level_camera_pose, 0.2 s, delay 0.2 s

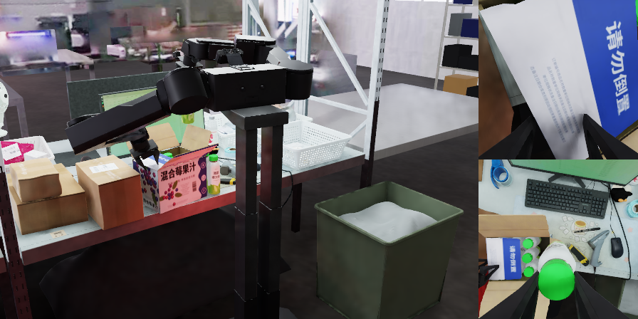R -229 396 2047, -22 94 25, 72 -2 70, 37. L -358 685 1809, 22 92 32, 86 -34 39, 50. Base. Camera 876, 0 34 94, 100 0 0
R443599762478594525572498570037 L411671702522592532586466539050 B500500500

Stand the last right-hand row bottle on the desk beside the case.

R450600768478595524571499571026 L412674701523593530586466539050
